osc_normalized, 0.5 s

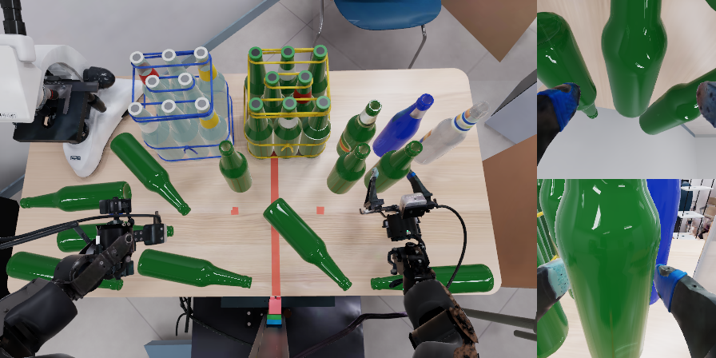R 361 -265 115, 99 11 -1, 11 -99 0, 65. L 225 355 94, 11 41 -91, -99 -6 -15, 91. Camera 155 -4 873, 25 2 -97, -1 -100 -2

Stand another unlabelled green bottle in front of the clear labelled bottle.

[0.001, 0.002, 0.013, 0.004, -0.003, 0.002, -0.89, 0.000, 0.000, 0.000, 0.000, 0.000, 0.000, -1.00]
